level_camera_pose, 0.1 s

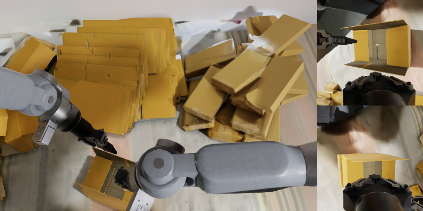R -101 823 191, -38 91 14, -86 -40 32, 0. L -129 836 289, 54 82 -20, -77 57 29, 0. Camera 995, 0 88 47, 100 0 0
R475706298462591514414460532000 L468709322554582480423557529000

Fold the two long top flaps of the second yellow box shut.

R470700295461591514414459531000 L466709317554582480423557529000
